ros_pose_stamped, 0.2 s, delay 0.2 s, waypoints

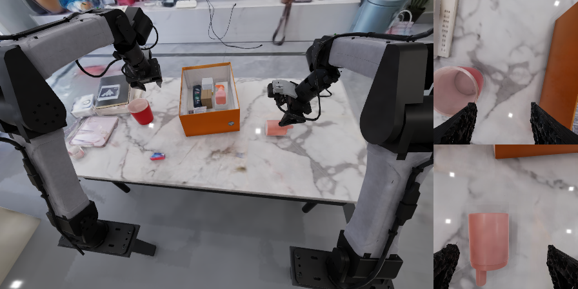R 426 -190 84, 5 46 -89, 99 6 8, 86. L 465 260 154, 33 12 -94, 34 -94 1, 54. Camera -41 -76 552, 56 15 -81, 14 -99 -8
right_pose: {position: {x: 0.4260, y: -0.1898, z: 0.0837}, orientation: {x: -0.659, y: -0.713, z: -0.192, w: 0.144}}
right_gripper: {position: 0.0863}
left_pose: {position: {x: 0.4654, y: 0.2604, z: 0.1543}, orientation: {x: -0.969, y: -0.173, z: -0.177, w: 0.029}}
left_gripper: {position: 0.0540}

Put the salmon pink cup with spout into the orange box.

right_pose: {position: {x: 0.4091, y: -0.1863, z: 0.0801}, orientation: {x: -0.658, y: -0.709, z: -0.177, w: 0.184}}
right_gripper: {position: 0.0867}
left_pose: {position: {x: 0.4656, y: 0.2603, z: 0.1551}, orientation: {x: -0.969, y: -0.173, z: -0.174, w: 0.029}}
left_gripper: {position: 0.0543}
